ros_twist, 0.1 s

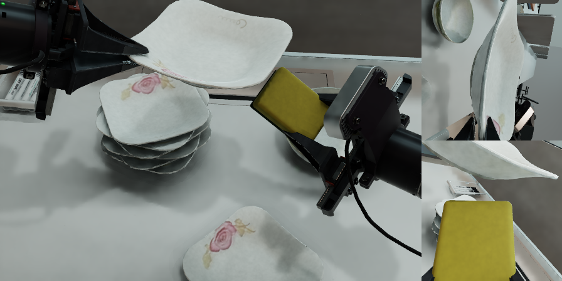R 367 -105 229, 60 79 -14, 77 -51 38, 47. L 361 83 311, 35 -85 -40, 21 -34 91, 9. Camera -25 -28 609, 67 5 -74, 8 -100 0

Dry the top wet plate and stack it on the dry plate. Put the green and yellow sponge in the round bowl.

right_twist: {linear: {x: 0.012, y: 0.020, z: 0.018}, angular: {x: 0.16, y: -0.18, z: 0.05}}
right_gripper: {position: 0.002}
left_twist: {linear: {x: 0.001, y: 0.003, z: 0.007}, angular: {x: 0.00, y: 0.03, z: 0.02}}
left_gripper: {position: 0.000}
